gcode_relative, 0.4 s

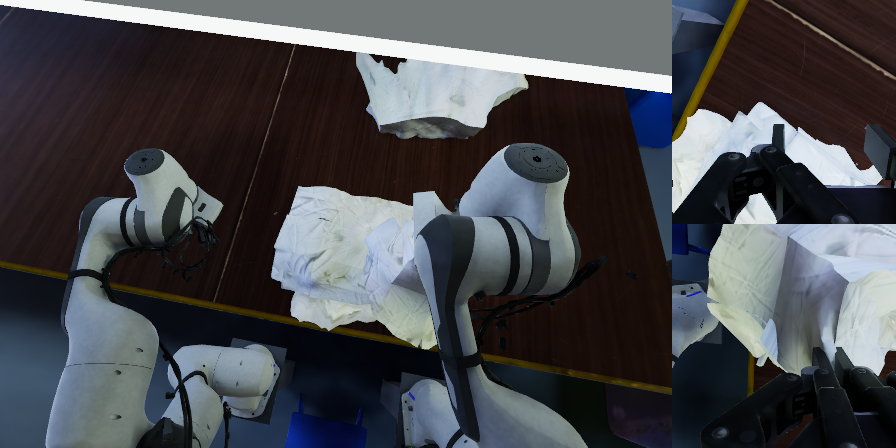R 313 -164 570, -4 -2 -100, 99 9 -4, 9. L 339 429 395, 0 0 -100, 87 50 0, 63. Camera 82 29 1218, 38 7 -92, 18 -98 0

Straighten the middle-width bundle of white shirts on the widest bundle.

T1 G91 G1 X38.5 Y33.3 Z-49.0 A0.2 B-0.6 C-0.2 S0.0
